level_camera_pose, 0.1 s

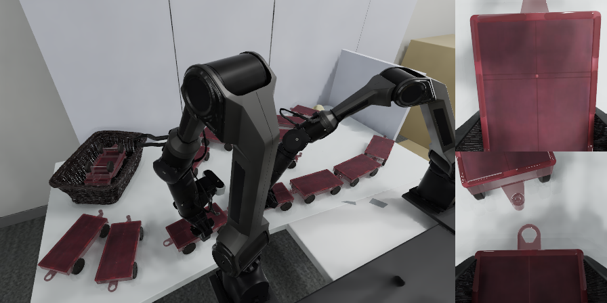R 51 529 487, -54 82 -19, -30 3 95, 75. L -78 529 409, 14 99 8, 56 -1 -83, 75. Camera 569, 0 58 81, 100 0 0
R513632372446582481470503595075 L481632352514599508556499417075

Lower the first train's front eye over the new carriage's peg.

R512626372445582481470503596062 L480633352513599508556500417062
